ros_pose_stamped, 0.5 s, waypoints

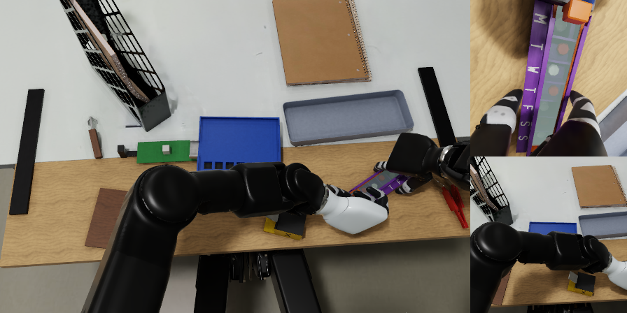R 480 -276 10, 11 11 -99, 70 70 16, 53, tips 10 33 210, 15 99 204, -3 54 137, -25 64 135, -47 75 135. L 410 -195 53, 46 -35 -81, -70 -71 -9, 29, tips 8 50 190, 16 132 185, 25 88 133, 47 95 126, 69 106 120. Camera 119 51 891, 42 0 -91, -1 -100 0
right_pose: {position: {x: 0.4798, y: -0.2755, z: 0.0102}, orientation: {x: 0.383, y: 0.920, z: 0.073, w: 0.028}}
right_gripper: {position: 0.0530}
right_thumb: {thumb_x: 0.0104, thumb_y: 0.0325, thumb_z: 0.2103}
right_index: {index_x: 0.0154, index_y: 0.0994, index_z: 0.2036}
right_middle: {middle_x: -0.0026, middle_y: 0.0545, middle_z: 0.1374}
right_ring: {ring_x: -0.0254, ring_y: 0.0636, ring_z: 0.1354}
right_little: {little_x: -0.0474, little_y: 0.0748, little_z: 0.1352}
left_pose: {position: {x: 0.4104, y: -0.1951, z: 0.0525}, orientation: {x: 0.877, y: -0.371, z: 0.295, w: 0.075}}
left_gripper: {position: 0.0289}
left_thumb: {thumb_x: 0.0075, thumb_y: 0.0503, thumb_z: 0.1903}
left_index: {index_x: 0.0164, index_y: 0.1321, index_z: 0.1848}
left_middle: {middle_x: 0.0252, middle_y: 0.0883, middle_z: 0.1333}
left_ring: {ring_x: 0.0470, ring_y: 0.0951, ring_z: 0.1258}
left_little: {little_x: 0.0688, little_y: 0.1064, little_z: 0.1201}

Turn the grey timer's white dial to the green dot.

right_pose: {position: {x: 0.4816, y: -0.2759, z: 0.0118}, orientation: {x: 0.381, y: 0.920, z: 0.080, w: 0.030}}
right_gripper: {position: 0.0571}
right_thumb: {thumb_x: 0.0103, thumb_y: 0.0330, thumb_z: 0.2103}
right_index: {index_x: 0.0153, index_y: 0.0990, index_z: 0.2036}
left_pose: {position: {x: 0.4095, y: -0.1916, z: 0.0568}, orientation: {x: 0.876, y: -0.372, z: 0.299, w: 0.073}}
left_gripper: {position: 0.0360}
left_index: {index_x: 0.0165, index_y: 0.1315, index_z: 0.1847}
left_ring: {ring_x: 0.0470, ring_y: 0.0951, ring_z: 0.1257}
